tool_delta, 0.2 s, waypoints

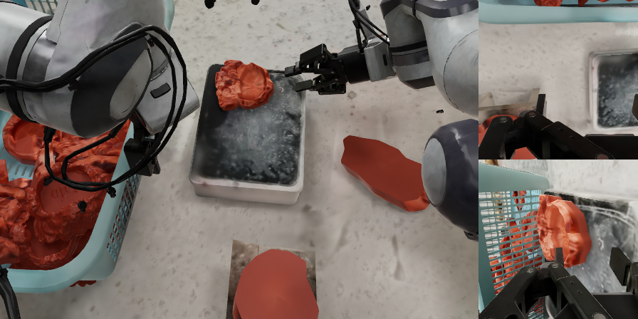R 118 831 628, -87 48 9, 48 88 -6, 52. L -115 616 348, 1 100 0, 18 0 98, 87. Camera 954, 0 89 46, 100 0 0

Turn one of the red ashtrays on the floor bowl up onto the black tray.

R499499501500500500499 L500500500500500500499
